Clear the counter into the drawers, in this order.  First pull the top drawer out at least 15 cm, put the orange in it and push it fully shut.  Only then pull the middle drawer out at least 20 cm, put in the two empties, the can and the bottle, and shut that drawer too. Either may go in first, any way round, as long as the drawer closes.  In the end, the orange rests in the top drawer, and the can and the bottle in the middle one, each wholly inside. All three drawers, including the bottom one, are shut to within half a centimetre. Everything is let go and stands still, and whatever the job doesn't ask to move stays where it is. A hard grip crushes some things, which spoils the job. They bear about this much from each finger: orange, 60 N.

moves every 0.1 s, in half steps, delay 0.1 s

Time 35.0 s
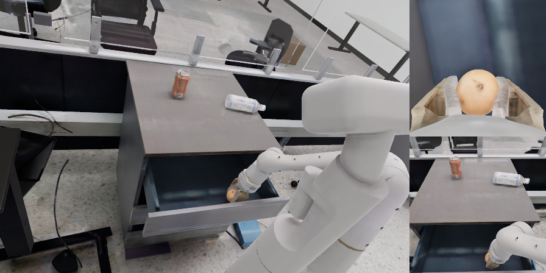C540 R598732420475597498512501401050e661605366

R500512500
R499514499
R499512499
R499508499500500500535
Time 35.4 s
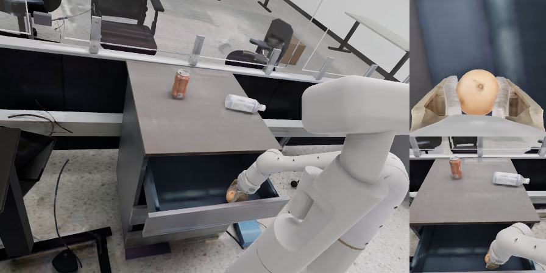C540 R599734420475597498512501401050e661605367

R500504500500500500535
R500502500500498500529
R500502500500498500509
hold
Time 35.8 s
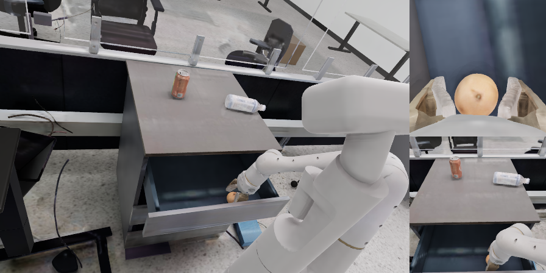C540 R598734420475597498512501401083e661605367

hold
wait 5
R501488499
R501476499501496499500
R500468500
